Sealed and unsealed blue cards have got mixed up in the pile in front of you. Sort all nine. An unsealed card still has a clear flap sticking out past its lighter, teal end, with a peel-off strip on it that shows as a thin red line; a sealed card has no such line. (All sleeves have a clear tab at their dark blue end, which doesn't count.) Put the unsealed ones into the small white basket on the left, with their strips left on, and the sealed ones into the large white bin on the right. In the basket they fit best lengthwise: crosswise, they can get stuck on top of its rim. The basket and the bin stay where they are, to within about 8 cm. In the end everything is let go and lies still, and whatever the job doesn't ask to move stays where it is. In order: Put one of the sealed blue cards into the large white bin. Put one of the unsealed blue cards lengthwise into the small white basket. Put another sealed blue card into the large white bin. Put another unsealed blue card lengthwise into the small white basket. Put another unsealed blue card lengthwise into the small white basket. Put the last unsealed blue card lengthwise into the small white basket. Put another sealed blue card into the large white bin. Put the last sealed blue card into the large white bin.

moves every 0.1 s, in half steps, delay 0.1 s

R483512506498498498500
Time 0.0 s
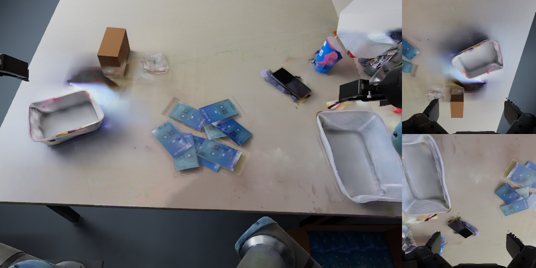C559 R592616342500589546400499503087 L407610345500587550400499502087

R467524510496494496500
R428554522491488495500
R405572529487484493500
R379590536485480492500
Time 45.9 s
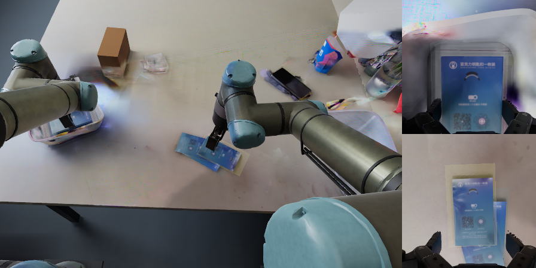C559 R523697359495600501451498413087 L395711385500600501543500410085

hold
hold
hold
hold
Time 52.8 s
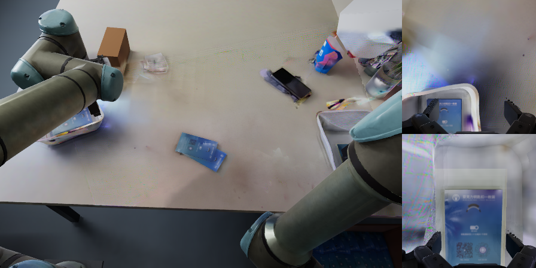C559 R646713351500600500400500496087 L423686382500600500543500410087

R500480500
R500458500
R498410502
R494378503500498500500
R453374507500488500500
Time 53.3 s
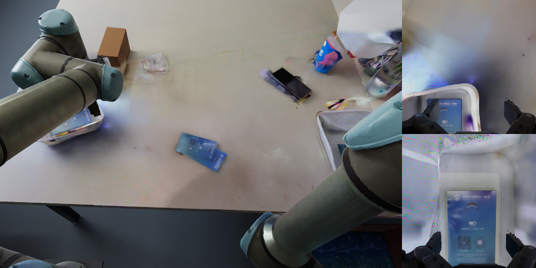C559 R646703351500600500400500496087 L423686382500600500543500410087

R411394510500478500500
R367440513500468500500
R351474513500464500500
R341500514500462500500
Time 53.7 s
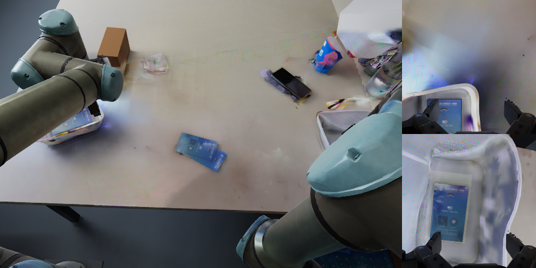C559 R629686353500600500402500481087 L423686382500600500543500410087

R341500516500462500500
R343504516502462500500
R341506516502462500500
R343510514502462500500
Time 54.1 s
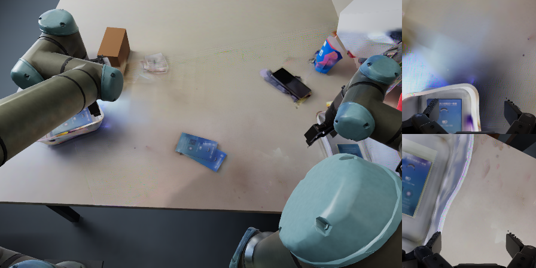C559 R600686355500600500409500458087 L423686382500600500543500410087

R343514514500462500500
R343518514500462500500
R343522514500462500500
R343524514500462500500
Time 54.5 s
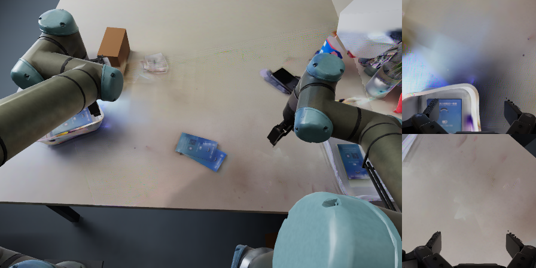C559 R571688358500600501422500437087 L423686382500600500543500410087

R343522516500462500500
R343522518500464500500
R343522516500464500500
R343522516500464500500
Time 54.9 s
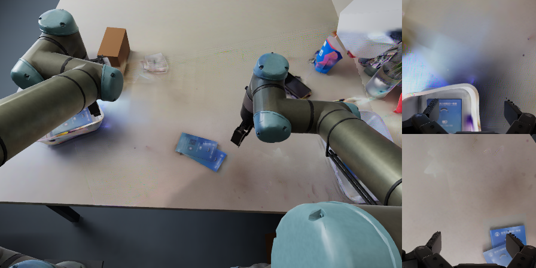C559 R542693361500600500440500420087 L423686382500600500543500410087

R343522516500462500500
R349522515500464500500
R355522515500464500500
R390516510500474500500
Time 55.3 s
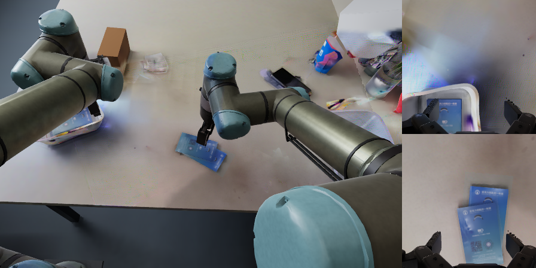C559 R513697364499600500460500408087 L423686382500600500543500410087

R420512507500480500500
R464506502500492500500
R484504500
hold
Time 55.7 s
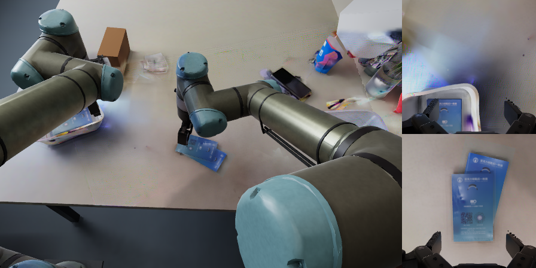C559 R500698365499600500470500405087 L423686382500600500543500410087

hold
R508514497
R515528494
R533558488500498498500
R542578483
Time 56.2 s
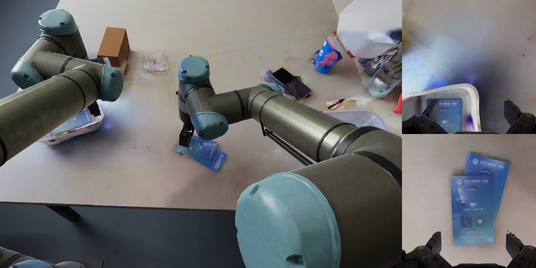C559 R502702364499600500470500405087 L423686382500600500543500410087

R535578486500496498500
R519566492
R506542499
R504530500
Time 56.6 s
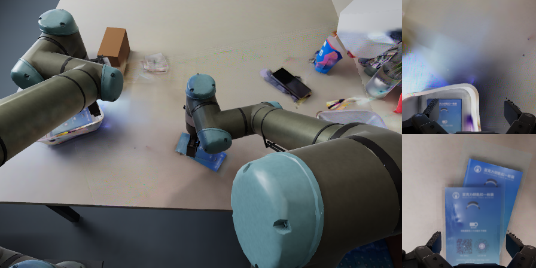C559 R507714362500600500472500404087 L423686382500600500543500410087

R502514500
R502512500
R502506500
R502504500
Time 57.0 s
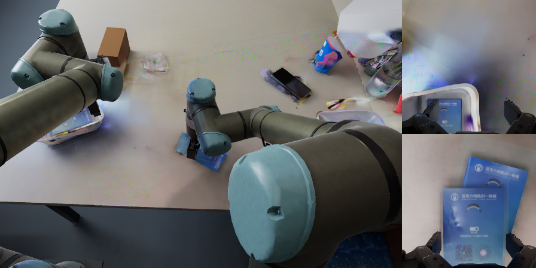C559 R507717362500600500472500404087 L423686382500600500543500410087

hold
hold
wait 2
R500500500500500500489
R500500500500500500489
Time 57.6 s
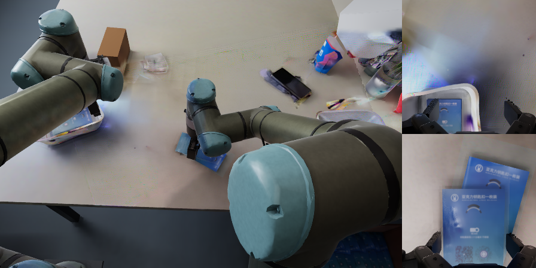C559 R507717362500600500472500404086 L423686382500600500543500410087

R500492500500500500490
R500484500
R500458500
R500434502
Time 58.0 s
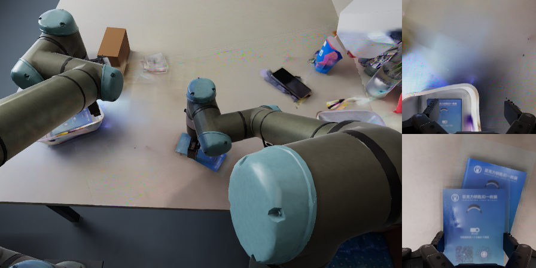C559 R508716361500600500472500404079 L423686382500600500543500410087

R524400501502508500487
R548382499502514500487
R592398496502528502487
R618426493500536502490
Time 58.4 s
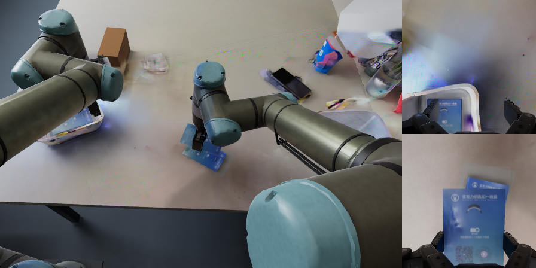C559 R514699361501600500466501406079 L423686382500600500543500410087

R642454490500542502490
R642460490500542500490
R638468488500540500490
R630468489498540500490
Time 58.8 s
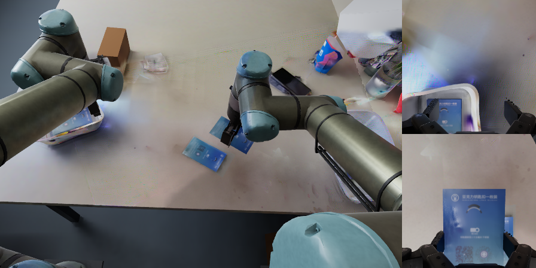C559 R539690360500600500443500418079 L423686382500600500543500410087

R600476491500530500490
R570482494500522500490
R530492497500508500490
R512496499
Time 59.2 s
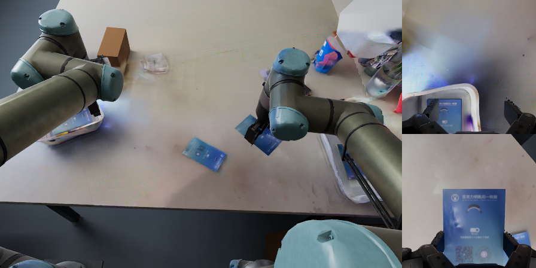C559 R556686358500600500430500429079 L423686382500600500543500410087

hold
hold
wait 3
R522498499500506500490
R544498497500510500490
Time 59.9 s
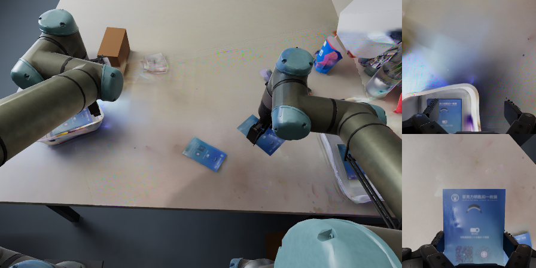C559 R557686358500600500429500430079 L423686382500600500543500410087

R594500493500522500490
R623502488500530500490
R653502487500536500490
R657500486500536500490
